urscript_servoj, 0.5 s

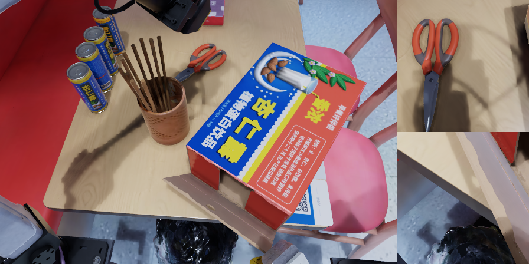R joints 123 73 28 -27 59 72, 7 -59 97, 64 59 -49, 66 -75 -4, 0. L joints -38 94 101 -58 -7 5, 349 68 300, 58 -29 -76, -59 -79 -15, 32. Camera -39 6 581, 50 8 -86, 8 -100 -5
servoj([2.1395, 1.2795, 0.4885, -0.4688, 1.0254, 1.2615]) # right
rq_move(255) # right
servoj([-0.6621, 1.6386, 1.7696, -1.0097, -0.1281, 0.0873]) # left
rq_move(169) # left

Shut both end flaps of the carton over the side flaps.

servoj([2.0445, 1.0784, 0.4268, -0.5163, 0.9913, 1.0901]) # right
servoj([-0.5002, 1.8074, 1.9402, -1.0458, 0.1415, 0.3050]) # left
rq_move(140) # left
